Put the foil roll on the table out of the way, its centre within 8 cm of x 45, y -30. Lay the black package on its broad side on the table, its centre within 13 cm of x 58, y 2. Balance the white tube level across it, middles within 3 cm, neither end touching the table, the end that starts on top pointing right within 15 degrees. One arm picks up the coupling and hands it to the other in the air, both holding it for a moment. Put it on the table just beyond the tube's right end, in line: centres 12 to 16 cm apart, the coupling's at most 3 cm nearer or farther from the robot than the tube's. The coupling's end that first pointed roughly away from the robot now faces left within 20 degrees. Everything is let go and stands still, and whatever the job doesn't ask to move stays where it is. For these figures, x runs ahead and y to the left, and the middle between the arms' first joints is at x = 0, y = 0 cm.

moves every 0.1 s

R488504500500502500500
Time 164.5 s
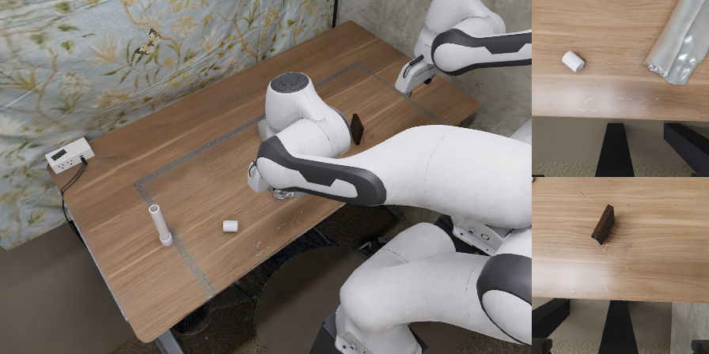C554 R605681459501600501578499563078e677594370 L509681381503600500577498564078e579594291

R476507499500503500500
R453515498500506500500
R433522498499509500500
R418528498499511500500
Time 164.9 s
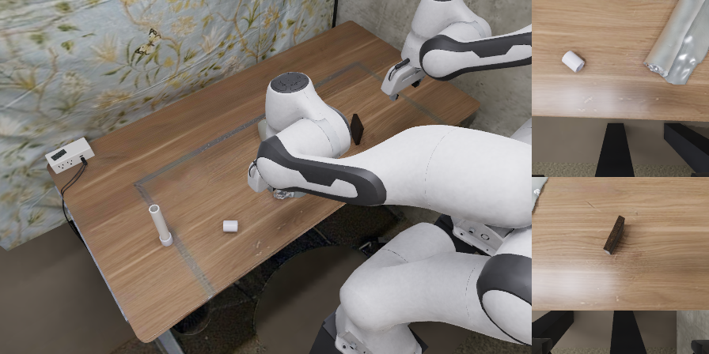C554 R594683458500600503581498559078e671592375 L509681381503600500577498564078e579594291

R410532499498512500500
R407535501497513499500
R406535502496514500500
R405536503496514500500
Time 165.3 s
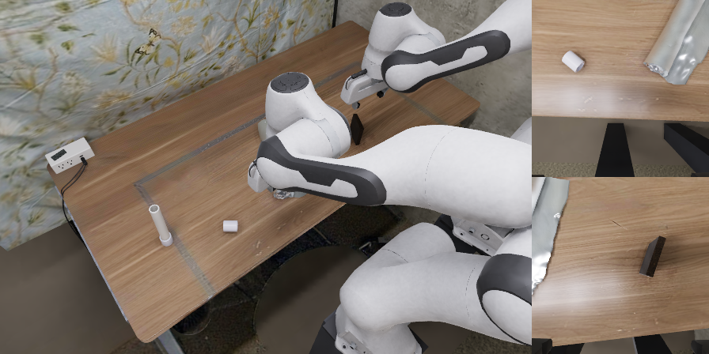C554 R572690457500600503586498550078e657588389 L509681381503600500577498564078e579594291

R405535503497514500500
R405535503498513500500
R404535503498513499500
R404537503499513499500
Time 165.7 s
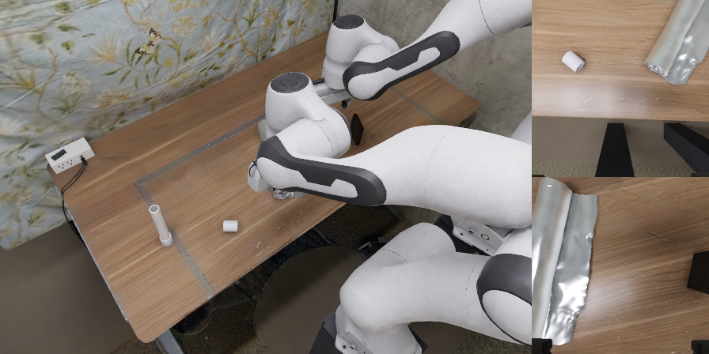C554 R543699456500600501593500538078e636592407 L509681381503600500577498564078e579594291

R404538504499513499500
R406542504499513500500
R408545504499513500500
R420547505499511499500
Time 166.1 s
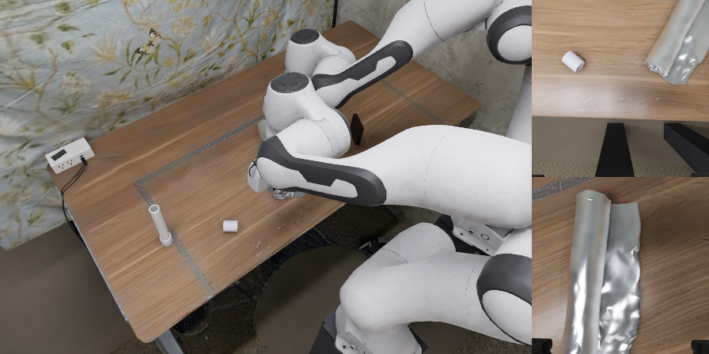C554 R517709455498600500596502527078e618602419 L509681381503600500577498564078e579594291

R432549506500510498500
R454544507500507498500
R470539508500505497500
R484528507501503498500
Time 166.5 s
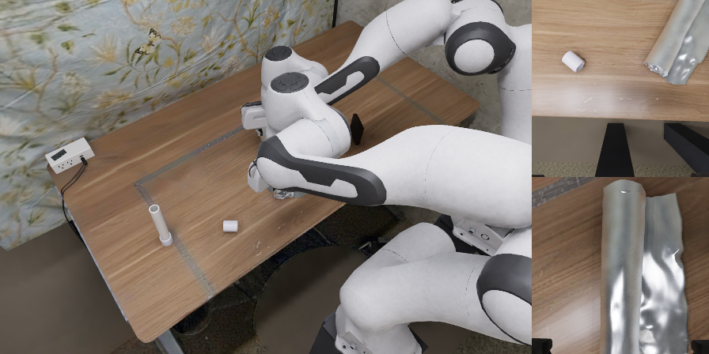C554 R504721455499600499598501521078e605613425 L509681381503600500577498564078e579594291

R491519507501502498500
R495510505
R496505504
R497503503
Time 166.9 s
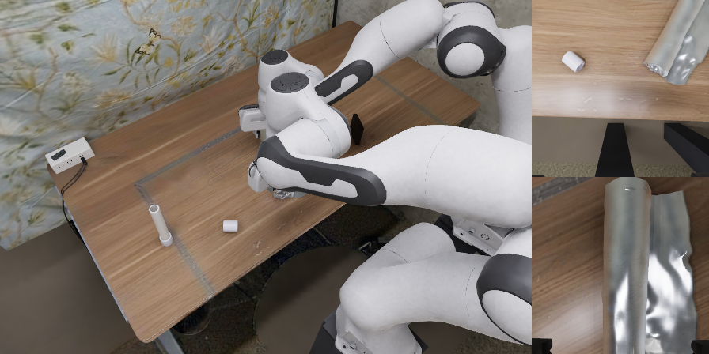C554 R503724456499600498598501520078e603616426 L509681381503600500577498564078e579594291

R498503502
R499504502
R500504502
R500504502
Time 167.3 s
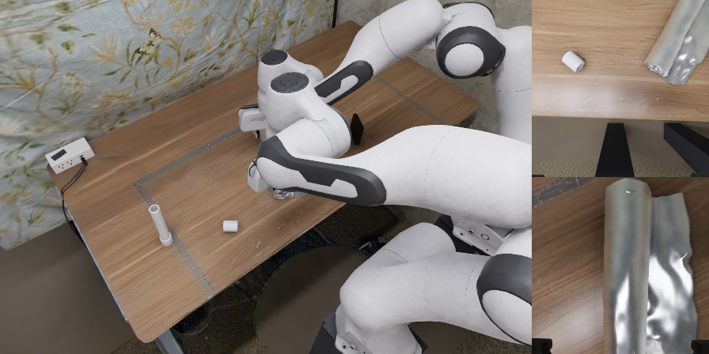C554 R502724456499600499598501520078e603616426 L509681381503600500577498564078e579594291

R500503501
hold
hold
hold
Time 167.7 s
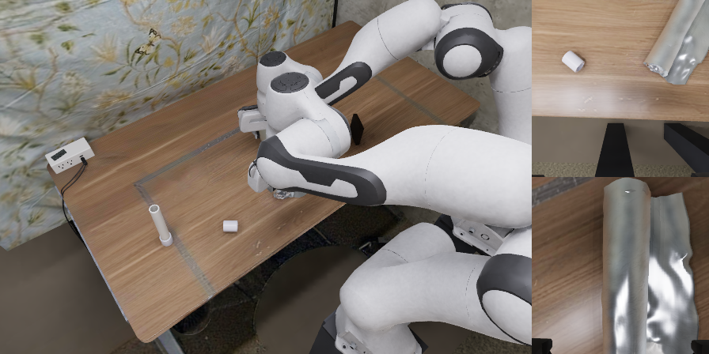C554 R502725456500600500598500519078e602617426 L509681381503600500577498564078e579594291

hold
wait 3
R501512497
R501524494
R501537492
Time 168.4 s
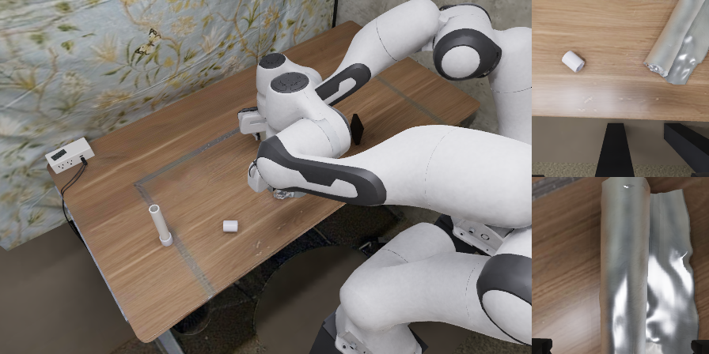C554 R503728456502600500598498519078e601618426 L509681381503600500577498564078e579594291

R500546491
R499544493
R499539495
R499533498
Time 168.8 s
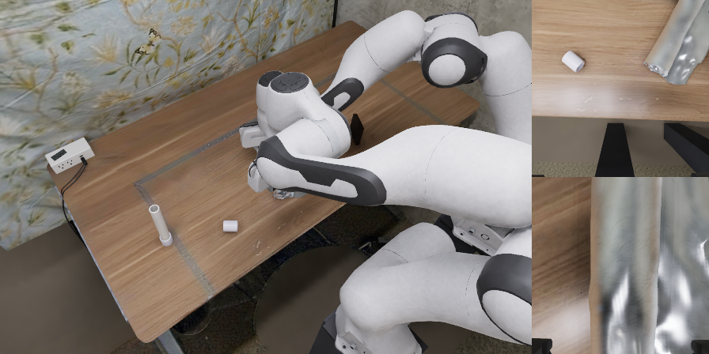C554 R503740453503600499598497520078e597623427 L509681381503600500577498564078e579594291

R498528500501500503500
R499525500501500503500
R499524500501500503500
R498520500500500503500
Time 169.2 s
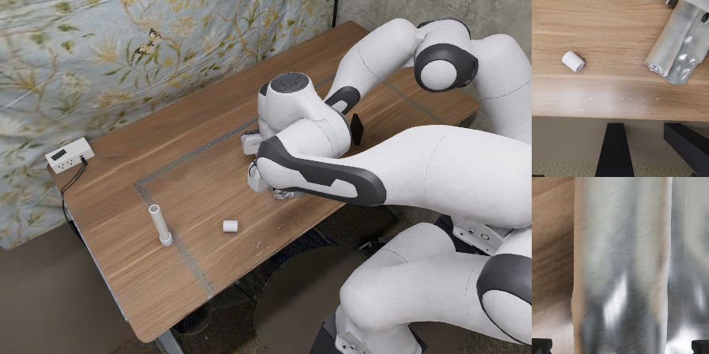C554 R504748453503600500598497520078e595627428 L509681381503600500577498564078e579594291

R498516500500500503500
R497510501501500503500
R496505501501500503500
R496502501501500503500
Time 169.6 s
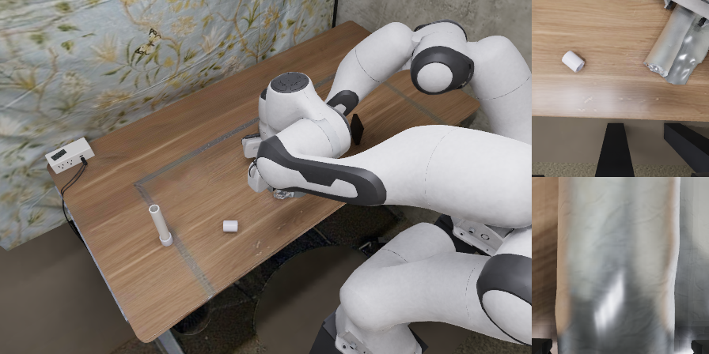C554 R505751453503600500598497520078e594629428 L509681381503600500577498564078e579594291

R496500501501500503500
R496501501500500503500
R497501501500500503500
R498501501500500503460
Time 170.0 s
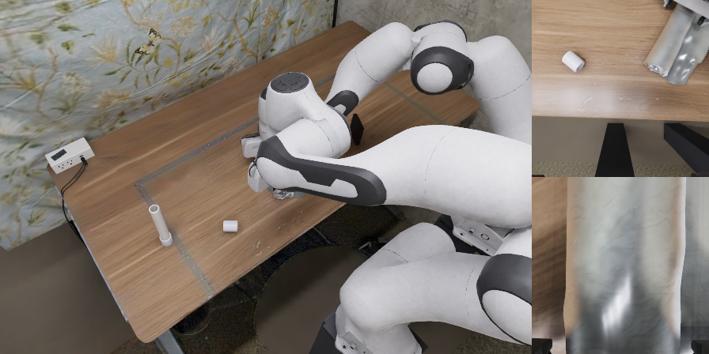C554 R504751453502600500598498520078e594629428 L509681381503600500577498564078e579594291

R499501501500500502460
R501501500500500501460
R502501500500500500460
R502501500500500500460
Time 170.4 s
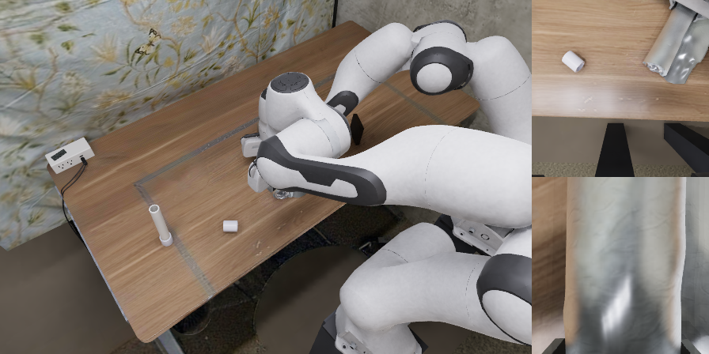C554 R503751453500600500598500520044e594629428 L509681381503600500577498564078e579594291

R502501499500500500460
R502489499
R502478499
R502458499
R503439499
R515421504
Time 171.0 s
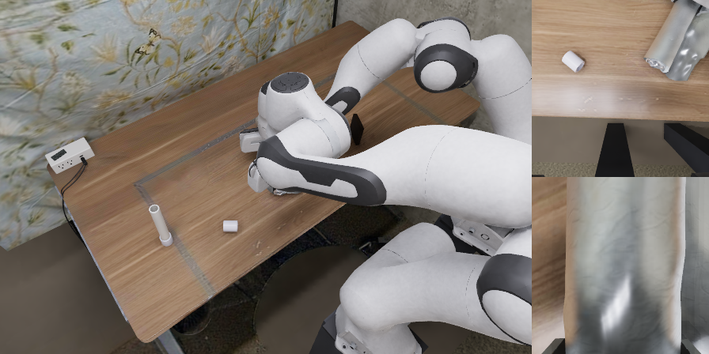C554 R502744454498600502598501520044e596625427 L509681381503600500577498564078e579594291

R528411507
R552426519497501498490
R572446528497500498490
R587468534497499497490
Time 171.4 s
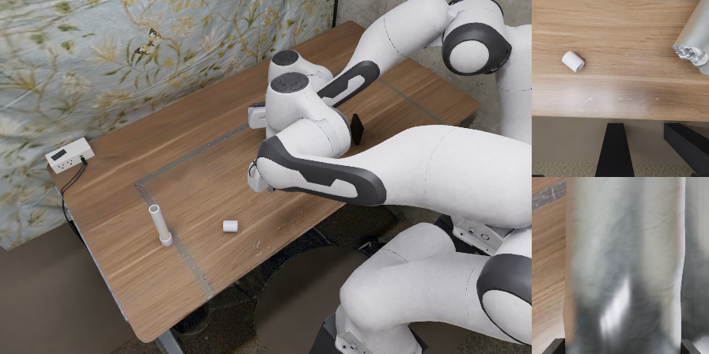C554 R512725463499600503598501518044e607612426 L509681381503600500577498564078e579594291

R593483536497499498490
R591488535497499499490
R588488535
R586486535
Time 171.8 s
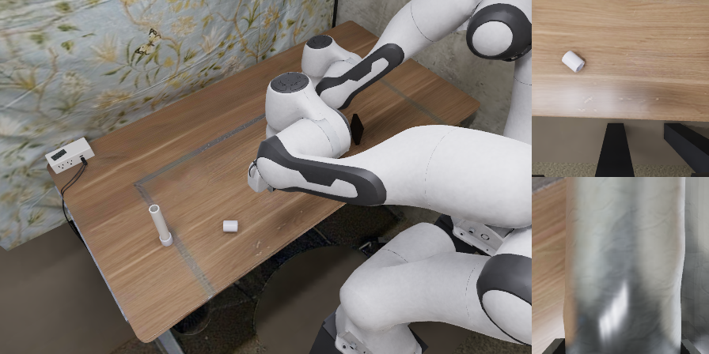C554 R538725477501600501599498516044e619605427 L509681381503600500577498564078e579594291

R584485535498499501490
R583484535
R582484535499500502490
R581487535
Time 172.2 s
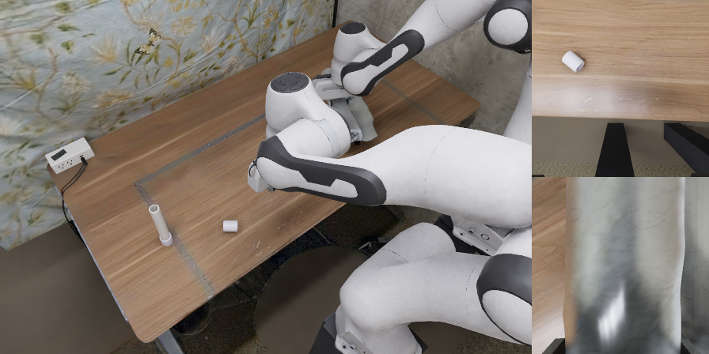C554 R560724489502600501599498515043e628600428 L509681381503600500577498564078e579594291

R579490535
R575503534
R571514533499499502490
R550536522
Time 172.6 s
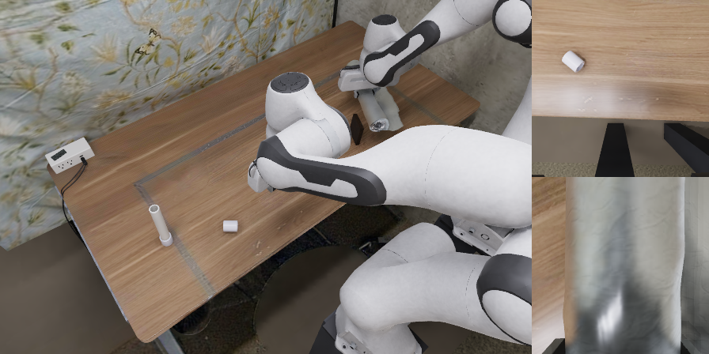C554 R587726503502600501599498514043e635599430 L509681381503600500577498564078e579594291

R529555512
R509559503498498502490
R497556499498498502490
R494543501498498501490
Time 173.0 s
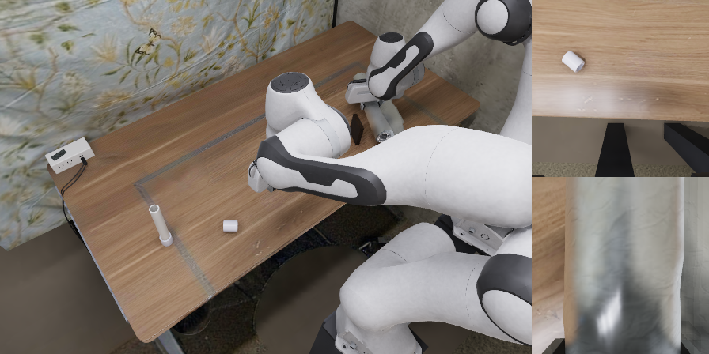C554 R593743504501600500599499513044e632605439 L509681381503600500577498564078e579594291

R493530504
R493518507
R493511508
R494507507
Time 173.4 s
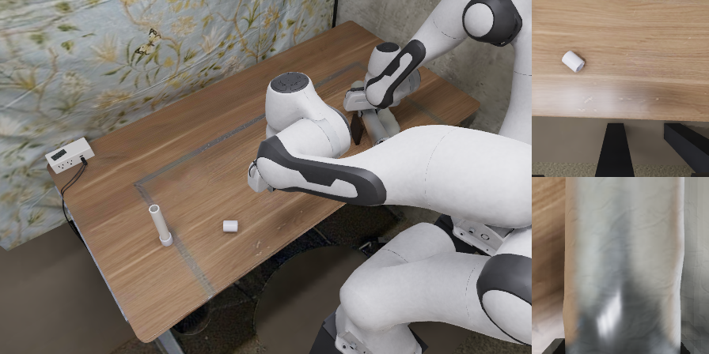C554 R593750504501600500599499514044e630610444 L509681381503600500577498564078e579594291

R495505506
R495503506500498501536
R496501505500498501536
R496500504500498500534
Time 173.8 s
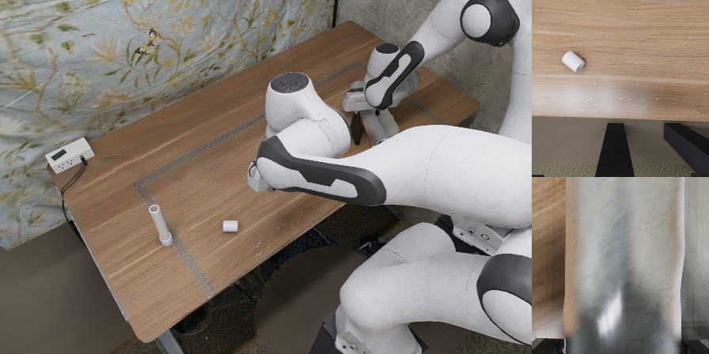C554 R592751504500600500599500514072e629610445 L509681381503600500577498564078e579594291

R496500504500498500513
R496500504
R497500504
R497500503
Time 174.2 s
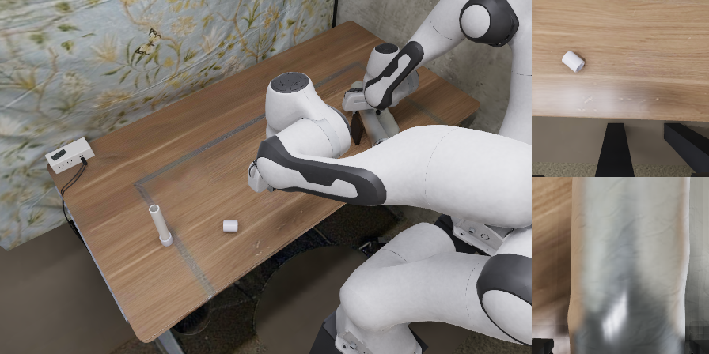C554 R592751505500600501599499514077e629611445 L509681381503600500577498564078e579594291

R498501502
hold
hold
hold
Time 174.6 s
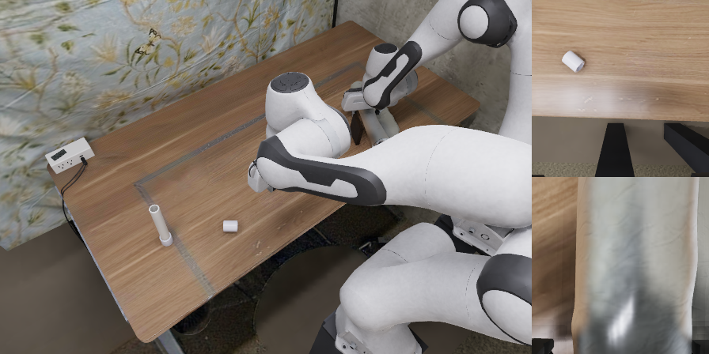C554 R591752505500600501599500515077e628611445 L509681381503600500577498564078e579594291

hold
hold
hold
hold
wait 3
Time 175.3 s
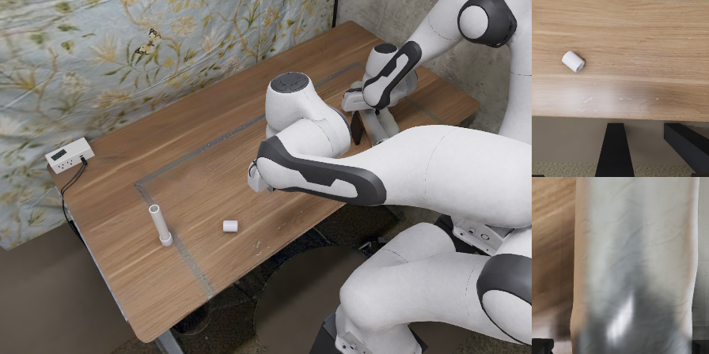C554 R591752505500600500599500515077e628611445 L509681381503600500577498564078e578594291

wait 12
R500488500 L490503497500496497500
R500478500 L479506494500492493500
R500465500 L459511489500485487500
R501455499 L442516486500479481500
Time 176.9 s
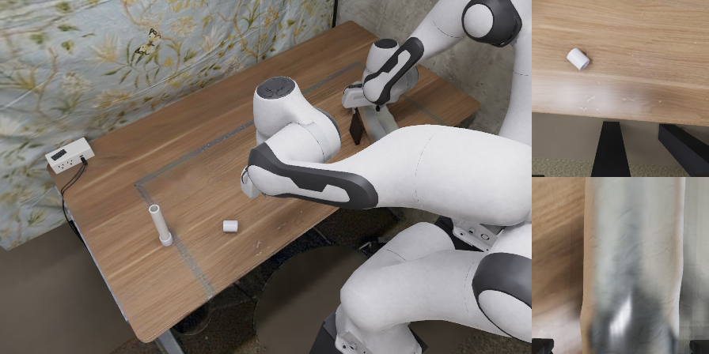C554 R591746506501600500599499515077e630608442 L503682378508600502571493570078e575593294

R501441496 L429520484500475476500
R501429492 L421523483499473473500
R493431472500498501479 L416525484499473472500
R486438452500497501479 L414526486498473471500
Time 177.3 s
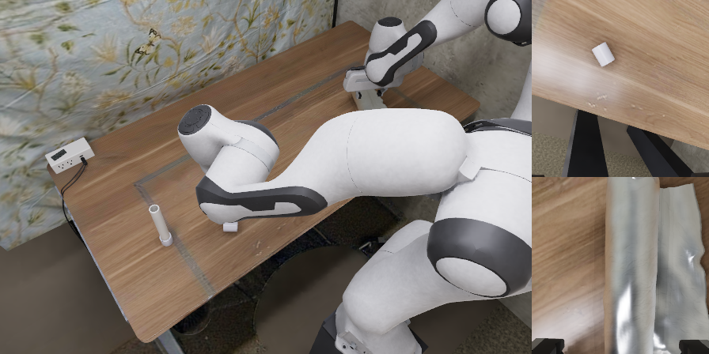C554 R589728506501600500599499515055e635600432 L482687371530595510544477587078e559589308

R477461432500496501492 L413526487498473471500
R473482420500497500510 L412527488499473471500
R477502426 L411527488499473472500
R482513436501499500500 L411528487499474472500
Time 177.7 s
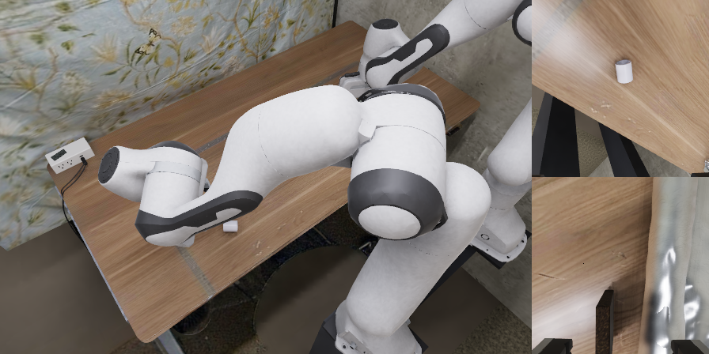C554 R579721485501600498598500521055e637594419 L459693366550584523509469595078e535592325

R490519459 L410528486500474472500
R496521477 L410528486500474472500
R500519491503502501500 L412530487500473472500
R501517498502502501500 L414531488500473471500
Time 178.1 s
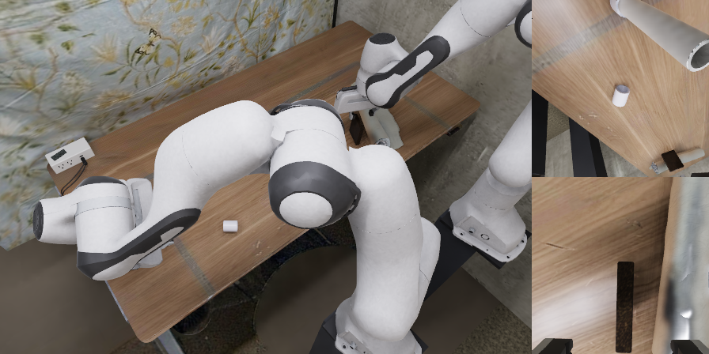C554 R578725476501600498598499522055e636594418 L436699360561568541473470591078e509608334

R500513501502502501500 L425535492500473471488
R499510502503502501500 L435539496500474471488
R499508502503502501500 L451546503500475472500
R499507502503502501500 L464549508501475472500
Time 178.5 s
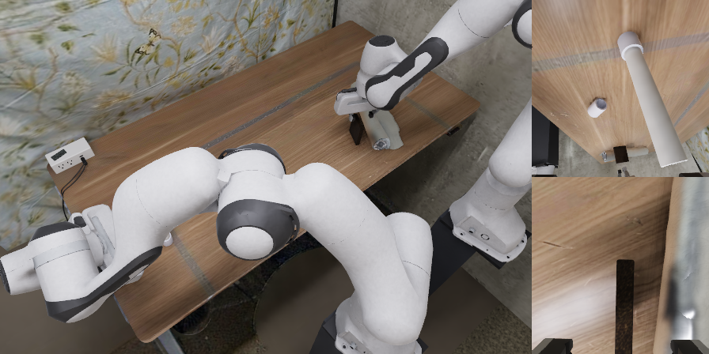C554 R578727476501600498598500521055e636594419 L419710358562551559440481578065e490628332

R499507502503501501500 L478547512501478475500
R499507502503501501500 L489542514501480478500
R500506501 L495531513501485483500
R501505501 L498522511501488487500
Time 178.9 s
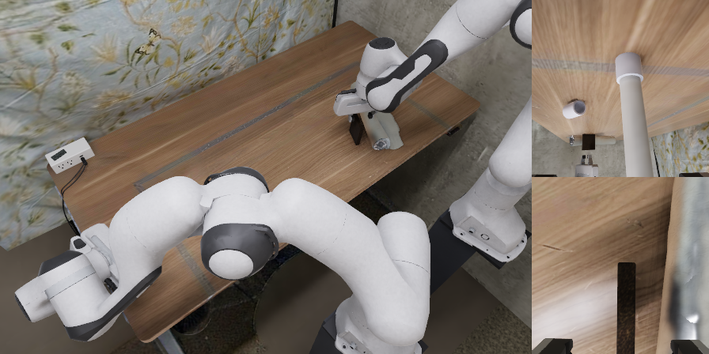C554 R577728476500600500598500521055e635594419 L416723361559538571424495565065e484639330

R501502501 L497514508501491491500
L497509506500492494500
L497505504500494496500
L497503503500495498500
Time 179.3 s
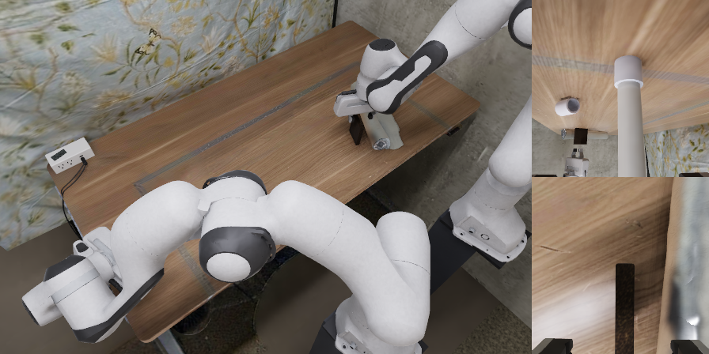C554 R578729477500600500598500520055e635595420 L416725363558535574421500562065e483642329

L497503502501496499500
L498503502501496499500
L498503502501497499500
L498503502501497499500
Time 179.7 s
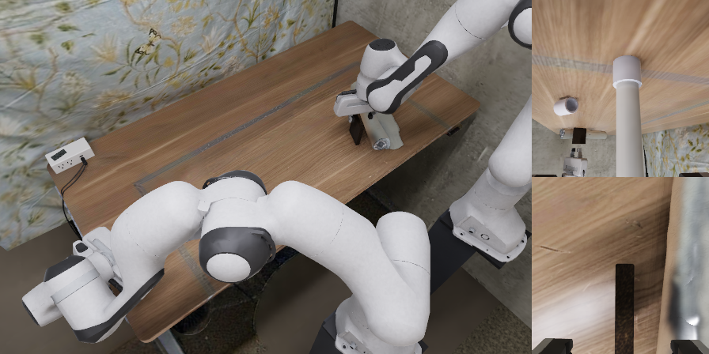C554 R578729477500600500598500520055e635595420 L416725363557535574421500561065e483642329

L499503502501497499500
L499502501
hold
hold
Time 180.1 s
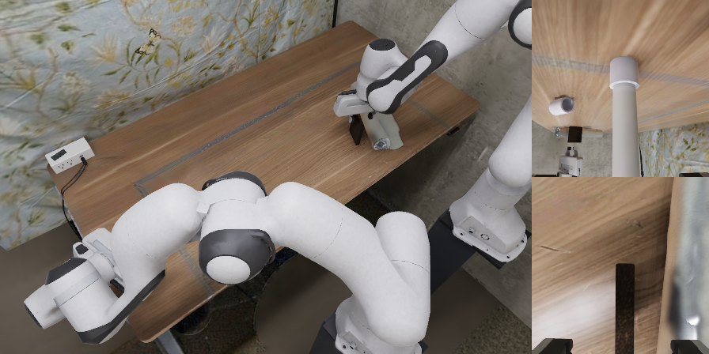C554 R577729477500600500598500520055e635595420 L415726363556534576419500559065e483642329

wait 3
R500505505
R500512509
R499519511
R498526512
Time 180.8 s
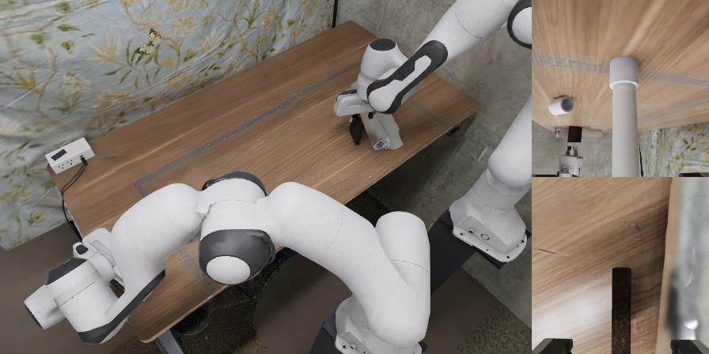C554 R578729478500600501598500520055e634595421 L415726363556534576419500559065e483642329

R497530510
R497531509
R497527507
R497523506
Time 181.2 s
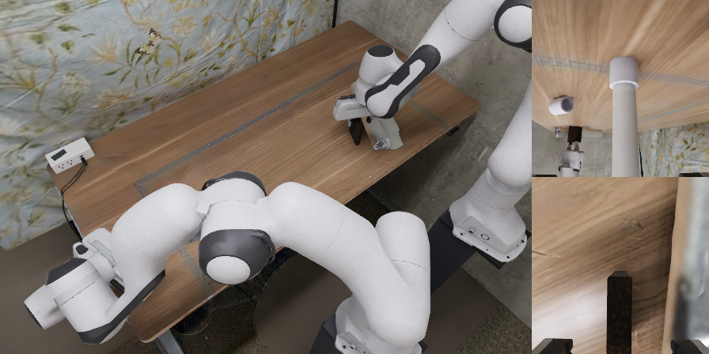C554 R578736479500600500598500521055e632598425 L415726363556534576419500559065e483642329

R497516506
R497512506
R497509505
R498508505
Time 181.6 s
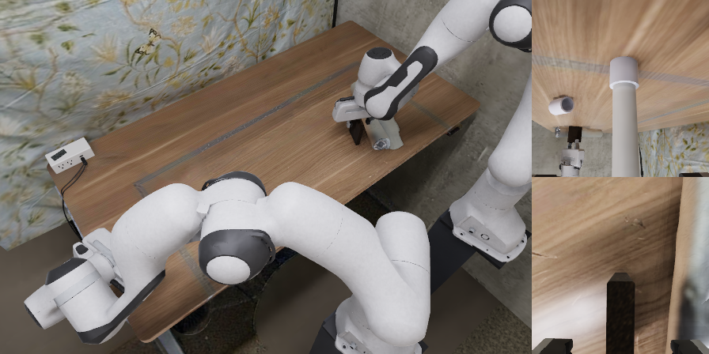C554 R578737479500600500598500521055e630599427 L415726363556534576419500559065e483642329

R498507504
R498508504
R498507504500501500460
R498506502500501500460
R498504501500500500461
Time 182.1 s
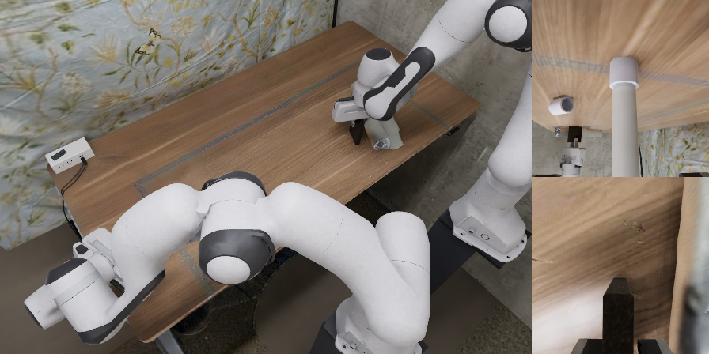C554 R578739480500600500598500520013e629600428 L415726363556534576419500559065e483642329

R498501500500500500483
R500500499500500500493
R500500499500500500493
R500500499500500500493
R499488499
R498476499499500501493
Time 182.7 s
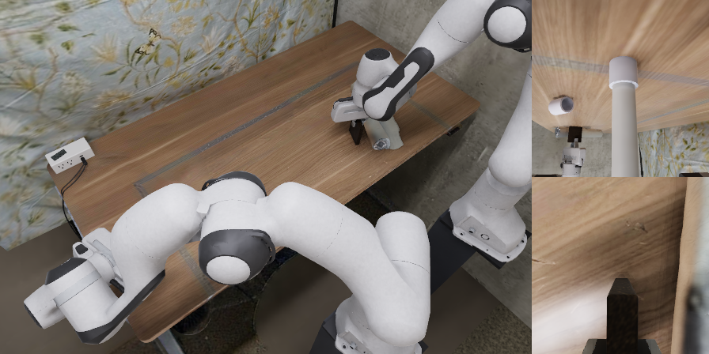C554 R577739480500600501598500520008e629600428 L415726363556534576419500559065e483642329

R479467494497496506493
R462459489494492511493
R440466482490486517493
R427476479488482521493
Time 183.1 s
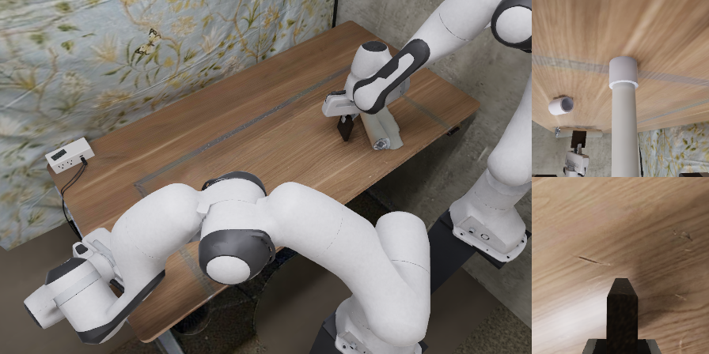C554 R567732479490600498596510524008e630599426 L415726363556534576419500559065e483642329

R420487479487480523493
R416496481486479524493
R413502483485479526493
R410504484485479527493
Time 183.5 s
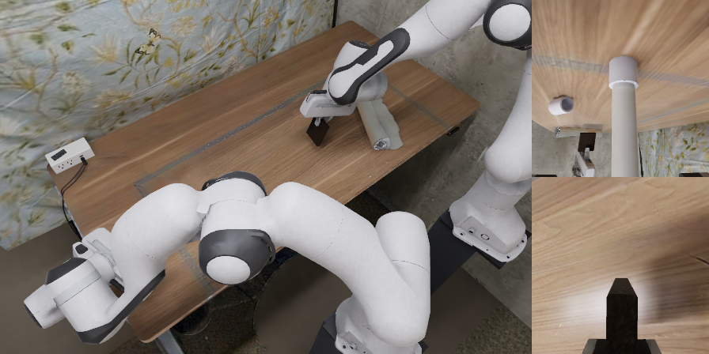C554 R539729470468593482584537541008e626604434 L415726363556534576419500559065e483642329

R412506486485480527493
R414507487485481526493
R434513492488485521493
R453519496491489516493
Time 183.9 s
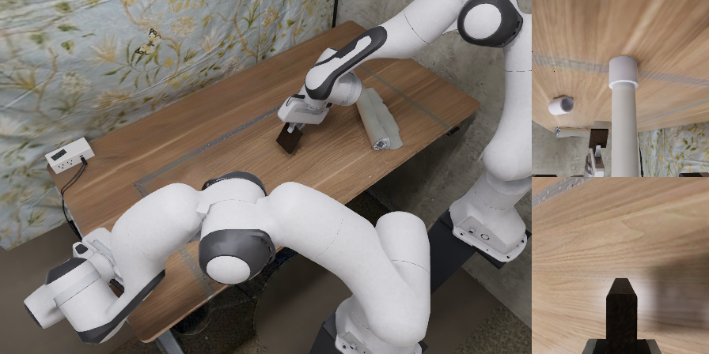C554 R519733466456583467568555547008e622616446 L415726363556534576419500559065e483642329

R473520500494493511493
R485518500495496508493
R491510501497497506493
R493504501498497505493
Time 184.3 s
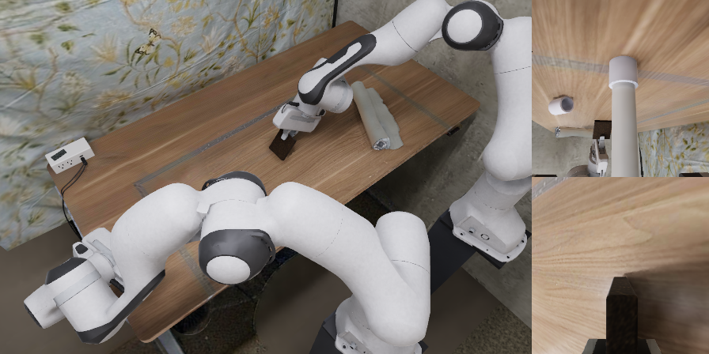C554 R514741466453579461563561547007e619626453 L415726363556534576419500559065e483642329

R494500500499498505493 L504502506
R496502499499498504493 L508504513
R497503499499498504540 L511506519
R497504499499498504540 L514507523
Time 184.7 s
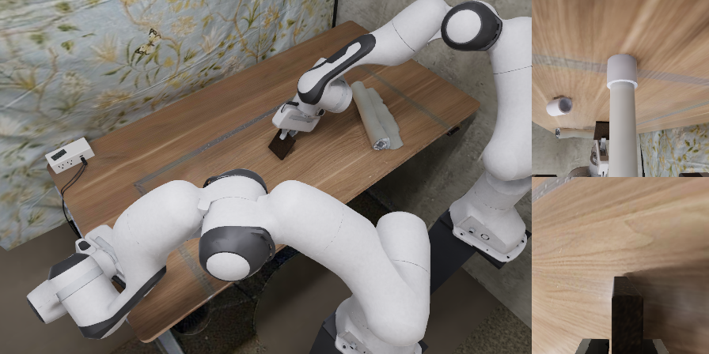C554 R514742466452579461563562547025e618626453 L417727366556534575420500560065e484641331

R498504499499498504540 L516506524
R498501501500498504540 L516505522
R498498502500498504526 L515505520
R498495503500498504513 L515505518
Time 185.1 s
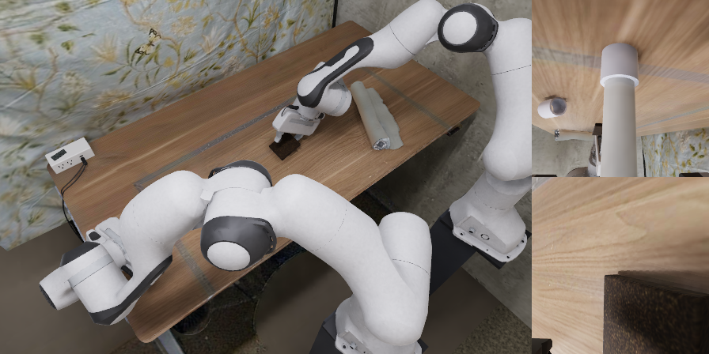C554 R514745466452578460563562547079e618629454 L420729372557535574421501561065e485640334

R498494504501498504500 L514505516502498500500
R499494504501498504500 L514505515502498501500
R503494507501498504500 L512504512502498501500
R507493509500498504500 L510503509502498501500
